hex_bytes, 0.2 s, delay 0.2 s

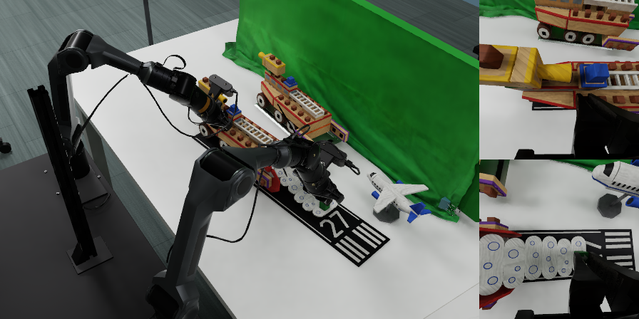R 214 929 884, 35 91 23, 66 -6 -75, 19. L -42 885 1125, 44 82 37, 65 -1 -76, 13. Camera 994, 0 67 74, 100 0 0

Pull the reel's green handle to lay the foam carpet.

7D191B85A8207FD813FFF800800800800800800FFF
